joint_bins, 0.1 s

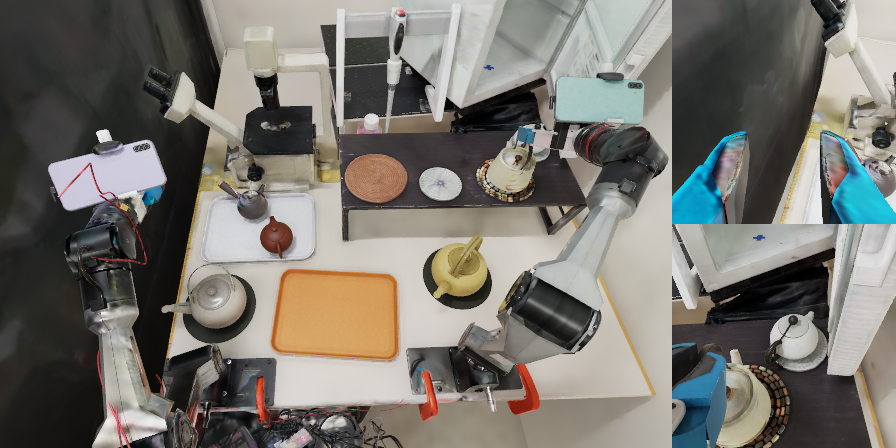R joints -39 77 -84 35 57 97, 403 -429 319, 81 -8 -58, -11 -99 -2, 9. L joints 18 49 -61 0 45 139, 317 392 312, 82 28 -50, 31 -95 -2, 56. Camera -182 11 905, 54 -2 -84, -5 -100 -1

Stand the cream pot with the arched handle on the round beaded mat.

128 127 133 130 125 125 0 128 128 128 128 128 128 100
